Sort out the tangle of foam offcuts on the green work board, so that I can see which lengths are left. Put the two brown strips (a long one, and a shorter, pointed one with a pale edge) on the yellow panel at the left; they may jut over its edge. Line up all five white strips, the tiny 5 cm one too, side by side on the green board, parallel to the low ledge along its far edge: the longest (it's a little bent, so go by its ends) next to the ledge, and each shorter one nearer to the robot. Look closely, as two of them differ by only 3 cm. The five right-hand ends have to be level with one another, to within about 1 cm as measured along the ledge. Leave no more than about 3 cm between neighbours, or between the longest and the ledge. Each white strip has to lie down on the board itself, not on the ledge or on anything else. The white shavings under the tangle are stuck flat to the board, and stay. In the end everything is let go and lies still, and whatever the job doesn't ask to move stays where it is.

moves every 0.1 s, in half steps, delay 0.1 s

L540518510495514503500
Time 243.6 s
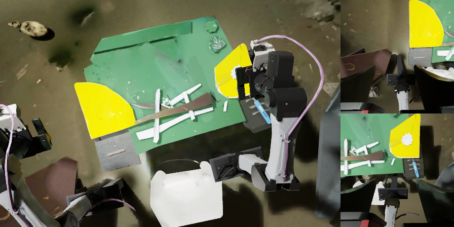C585 R561723293487588545597503523087 L389722247487587547596500526087

L583536521490530507500
L623552531487544510500
L633552531488546512500
L636552527491546513500
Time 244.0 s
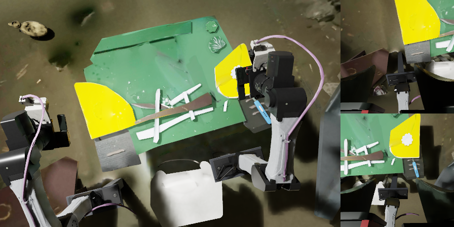C585 R561723293487588545597503523087 L405730252495591541600503505087

L633554531492546512500
L634560533492548510489
L634568537490550511489
L637572538489550510486
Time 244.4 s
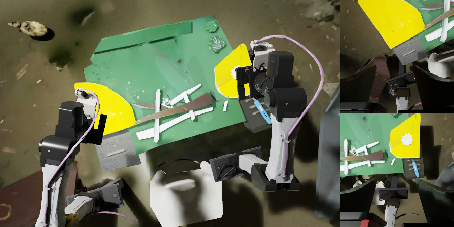C585 R561723293487588545597503523087 L430739257503593537596508474080

L638570537491552509492
L638568537493554508488
L642562540496558506492
L647552546501562502488
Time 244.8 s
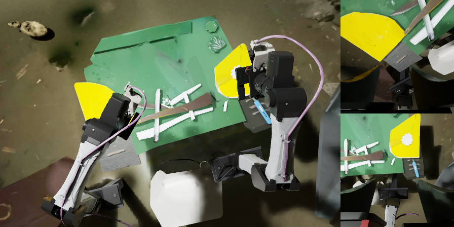C585 R561723293487588545597503523087 L456755263508596527582509443062

L651548549501564497492
L653550546502566495492
L657554544501566493500
L653554539503566492500
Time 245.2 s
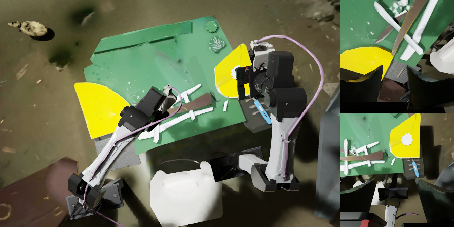C585 R561723293487588545597503523087 L477764270514596523563509423053

L647554538504564489500
L619558533501558488500
L594560527499552487500
L557556518495540489500
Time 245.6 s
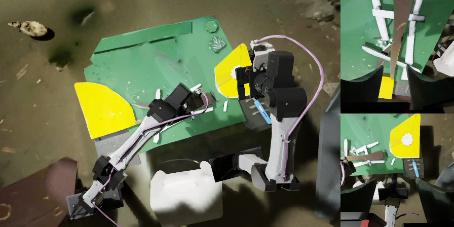C585 R561723293487588545597503523087 L498778276522596515536507407052

L533550514492530488500
L519536509492522488500
L514528507493516490500
L508524507494510492500
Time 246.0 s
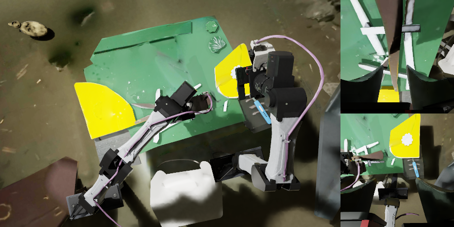C585 R561723293487588545597503523087 L501784276525596509526503403052

L502524508495506494500
L502520508496504495500
L500516504496504495500
L501516502496504495500
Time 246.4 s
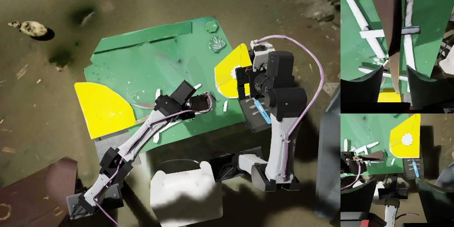C585 R561723293487588545597503523087 L502785277527596508524502403052

L499514503496502495500
L499514503
L500510504
L500510504
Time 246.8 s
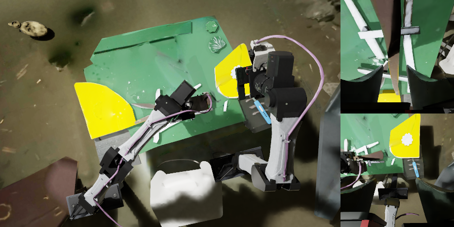C585 R561723293487588545597503523087 L502786277527596508523501403052

L500510504
L500510504
L500510504
L500510504
L499510503
L501510502
L500510500
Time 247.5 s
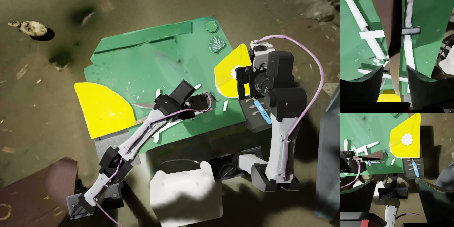C585 R561723293487588545597503523087 L502786277528596507524500403052

L501510502
L500510500
L501508502
L501508502
L501508502
L501508502
L501508502
L501508502
L501508502
L501508502
L499508503
L499506503
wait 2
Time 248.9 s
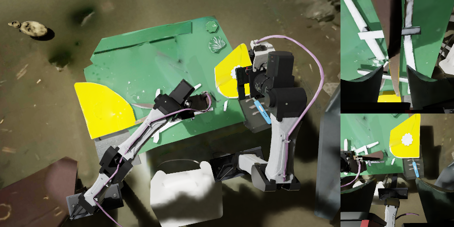C585 R561723293487588545597503523087 L502787277529596506523500403052

hold
hold
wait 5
L502506499
L502512499
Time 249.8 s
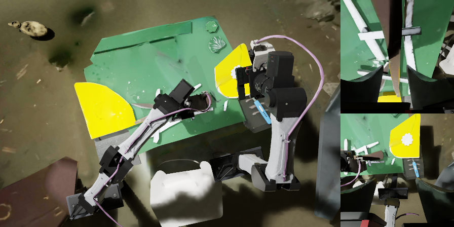C585 R561723293487588545597503523087 L502788278529595506523499403052

L500514500
L499516498
L502514499
L500512500
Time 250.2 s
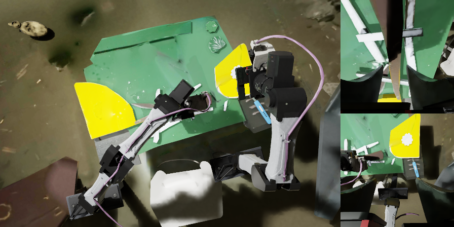C585 R561723293487588545597503523087 L502790278529595506523499403052

L500514500
L499514498
L499512498
L499512498
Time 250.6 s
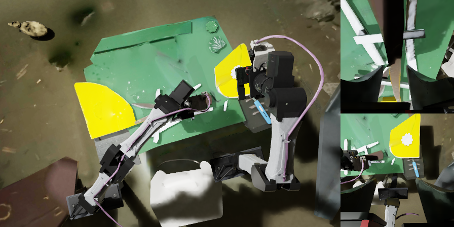C585 R561723293487588545597503523087 L502793278529595506523499403052

L502512499
L499510498
L499506498
hold
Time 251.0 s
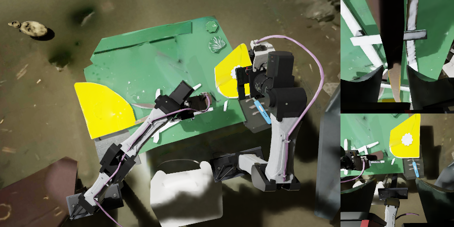C585 R561723293487588545597503523087 L502794278529596506523499403052

hold
hold
L502498499500500500495
L502498499500500500495
L502498499500500500492
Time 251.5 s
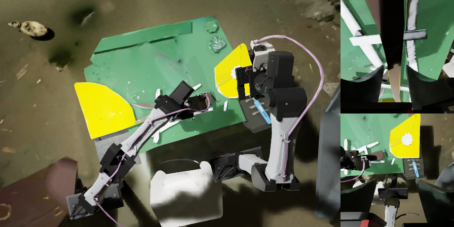C585 R561723293487588545597503523087 L502795277529596506523499403049

L502498499500500500492
L502498499500500500492
L502498499500500500492
L502498499500500500492
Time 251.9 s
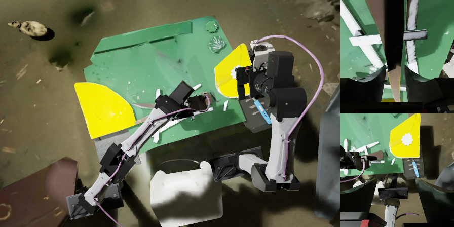C585 R561723293487588545597503523087 L502795277529596506523499403038

L503498501500500500492
L503498501500500500492
L503496501500500500492
L503494501502500499492
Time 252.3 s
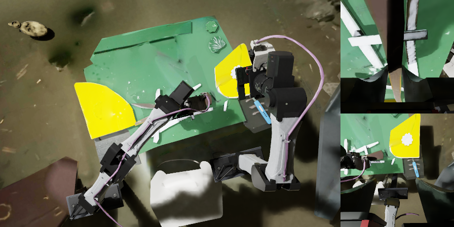C585 R561723293487588545597503523087 L502795277529596505523499403029

L503492501502500499492
L503494501502500499495
L503494501502500499506
L501456502501498502500
